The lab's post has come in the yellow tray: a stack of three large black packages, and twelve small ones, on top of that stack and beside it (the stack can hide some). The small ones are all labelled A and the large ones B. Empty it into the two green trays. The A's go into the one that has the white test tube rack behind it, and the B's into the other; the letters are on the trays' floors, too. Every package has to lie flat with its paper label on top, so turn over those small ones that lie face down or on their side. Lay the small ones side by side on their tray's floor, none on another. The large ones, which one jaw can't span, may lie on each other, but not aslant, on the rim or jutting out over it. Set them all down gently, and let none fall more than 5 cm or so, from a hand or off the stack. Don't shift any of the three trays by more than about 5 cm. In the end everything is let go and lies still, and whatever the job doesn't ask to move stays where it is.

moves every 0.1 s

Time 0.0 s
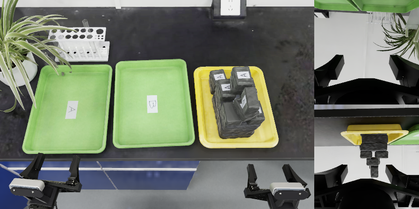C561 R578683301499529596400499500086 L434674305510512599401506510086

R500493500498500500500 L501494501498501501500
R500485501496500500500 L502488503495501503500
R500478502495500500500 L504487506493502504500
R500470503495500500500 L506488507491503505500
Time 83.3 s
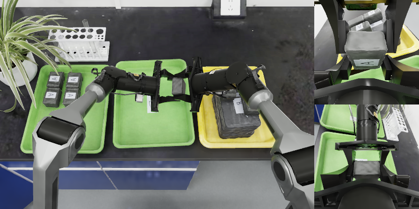C561 R515675361433568530506466594053 L519683363593536507493536407053

L501502503
L501502503
L501502503
L500502502
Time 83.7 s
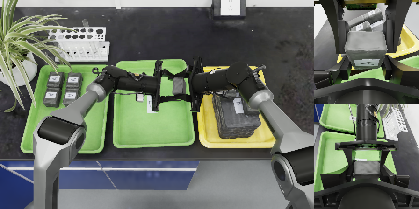C561 R515675361434568530507465594053 L520683364593536506493536407053

L500502502
L499502502
L499502502
L499502501
L499501501
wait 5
R500500500500501500520
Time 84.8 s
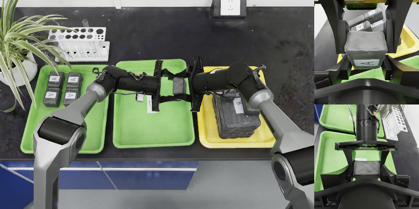C561 R516675362434569530507465594054 L520683364593536507493536407053

R500500500500501500520
R500500500500501500516
L501498496500503499490
R508494495 L493493493501504499490
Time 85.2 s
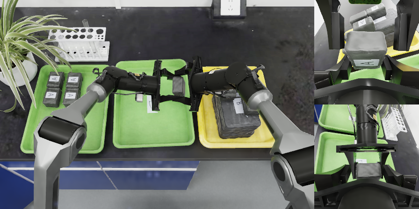C561 R515675362434568531507465593071 L519685365592538509495535406053

R514489493 L485490492501504499490
R523487491502498496500 L476493487506505505490
R531490489504496493500 L470496485512505511490
R532500490507492487500 L469500482516507516490
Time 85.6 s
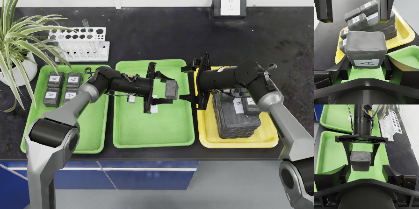C561 R519669360434568534507461592071 L513684362590542507490537408053

R530509493510490483500 L470504483517507518490
R527515496511489481500 L470508487517507518490
R527518497512488480500 L469511490517507519490
R527518500512488480510 L468512494517507519490
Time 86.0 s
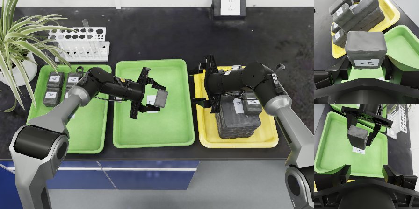C561 R528670358443575535486449585074 L503686356580559508472550418053

R528516502513489480510 L466513496517507519490
R528515504513489480505 L465513500518507519490
R529514504513489479500 L464514502518507520490
R529513505513488479500 L463514507518507520490
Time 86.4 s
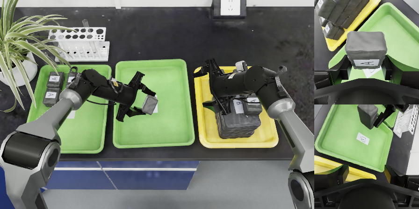C561 R534673357453579538465443574081 L493689354569572513456555430053

R529513505512488479500 L462514510518508521490
R529512505512487479500 L460514515518508521490
R529512505512487478500 L459514518518508521490
R529511506512487478500 L459513522518508521490
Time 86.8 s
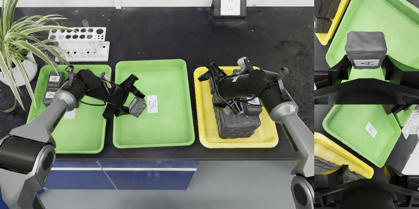C561 R541674357462583541443444560081 L482692356556581518439555443053

R530510506512487478500 L458512526519508522490
R530509507512487478500 L457510531519509522490
R530508507511487477500 L456508535520509523490
R529507507511486477500 L456506540520509523490
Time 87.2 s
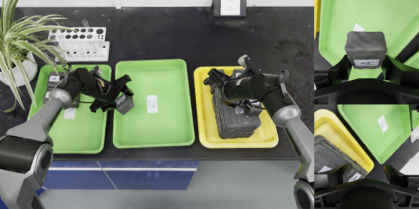C561 R546675357470584545427450547081 L473695361544587524425550456053

R529506507510486477500 L457508542520509523490
R523506507508490483500 L468506534515507517490
R523505507508491483500 L468504536515507518490
R524505508508490481500 L465503540517508519490
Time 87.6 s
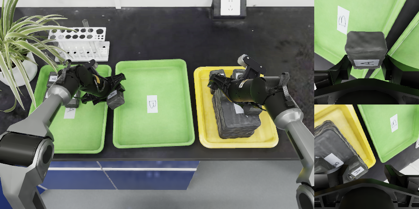C561 R551676357477585548415459533081 L464697368532590531415542468053

R522505508507491483500 L469501537516507517490
R522504508507490483500 L466500540516508518490
R523503508508489482500 L464499544517509520490
R521503508507491483500 L468498540516508518490
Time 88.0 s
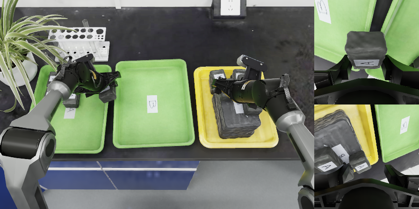C561 R556676357484585551406471519081 L455700377521590538407530479053

R522502508507490482500 L466498542517509519490
R523502508507489481500 L465497545517509521490
R520502508506490483500 L469495542516509519490
R521501508507489481500 L466494543517509519490
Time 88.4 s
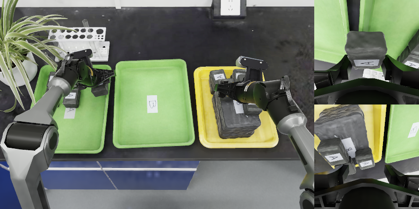C561 R559675357490584553402482509081 L448702384512590542403519487053

R523501508507488480500 L464494545517510520490
R520501508506490483500 L470492540516508517490
R515502508505494488500 L474497534515507515490
R511503508504497492500 L478502531514506513490
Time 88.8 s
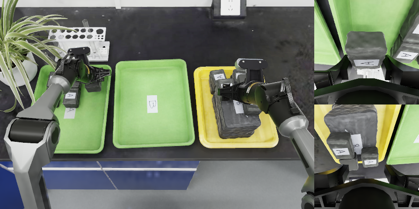C561 R563675357494583555400494499081 L440706391504588547401508494053

R510503508503498494500 L483507527513506511490
R509503508503498494500 L487509522511506510490
R509503508503498494500 L490507519510505508490
R508503507502499495500 L492501518510505507490
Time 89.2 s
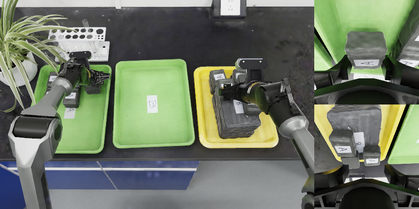C561 R564674358496582557400498497081 L439713392502588548400506495053

R505504504501500497500 L492497520511505507490
R503504503 L493494522511505507490
R501504502 L493493524511505507490
R500503501 L493493524511505506490
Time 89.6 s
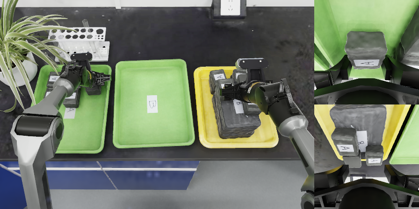C561 R565675359498581558400500496081 L438716394502587549400505495053

L493491523511504506490
L494493521510505506490
L496496520510505506490
L497497519509505506490
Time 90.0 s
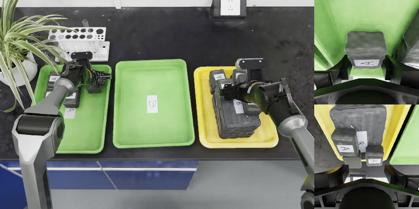C561 R565675359498582558400500497081 L439716396502586550400505496053

L496496517509505506490
L495497515508505506490
L495497515508505506490
L495496514508505507490
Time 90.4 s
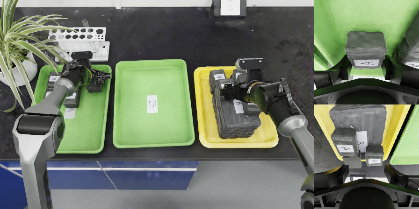C561 R565675359498582558400500497081 L439716396502586551400505496053

L495496514507505507490
L495496512506504506490
L497496509505503503490
L499496506504501502490
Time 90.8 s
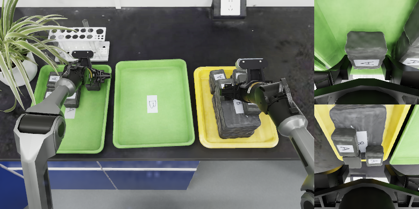C561 R565675359498582558400500497081 L438716399500584555400501499053

L500496503
L500496501
L500497501
L501497500
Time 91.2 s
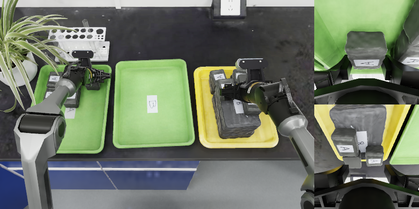C561 R565675359498582558400500497081 L437716400499583556400499500053

L501497500
L501497500
L501497500
L501497500
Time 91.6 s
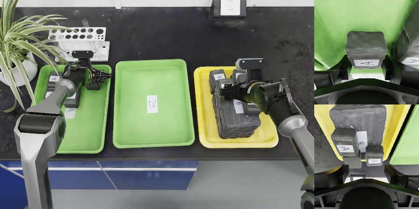C561 R565675359498582558400500497081 L437716400500583556400500499053

L501497500
L501498500
L501498500
L501498500
L501498501
L500498501
L500498501
L500498501
L500498501
R509500495 L500498501500501500514
R518501491499499500500 L500498501500501500510
